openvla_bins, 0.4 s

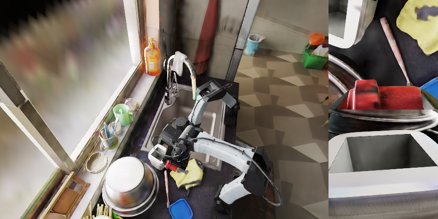R -5 236 1035, -62 66 -42, -78 -46 43, 89. L 34 250 878, -24 64 73, 92 38 -3, 58. Camera 982, 0 -68 -74

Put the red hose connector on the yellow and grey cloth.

128 128 128 128 128 128 127 127 169 140 107 150 152 45
